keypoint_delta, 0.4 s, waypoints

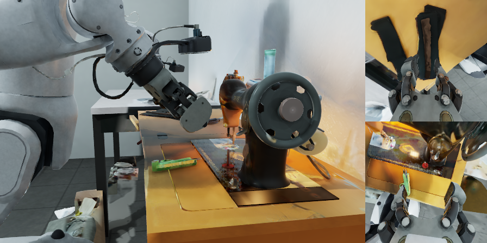R 17 98 521, 62 73 27, 41 -2 -91, 98. L -77 134 1273, 33 92 -22, -55 0 -83, 36. Camera 222, 0 19 98, 100 0 0

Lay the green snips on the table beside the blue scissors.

R467542584478523467459527517 L498487499501500504497500496
